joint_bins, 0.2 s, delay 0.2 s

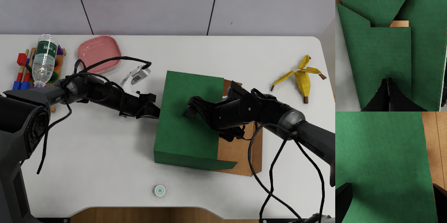R joints 28 92 -49 27 31 32, 283 -98 111, 19 40 -89, -39 -80 -45, 92. L joints -16 123 -66 -74 57 47, 323 17 68, -10 -83 -56, -8 -55 83, 0. Camera -5 2 856, 39 -1 -92, 0 -100 1

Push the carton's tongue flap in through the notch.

129 128 128 127 127 129 221 124 130 127 125 128 129 0
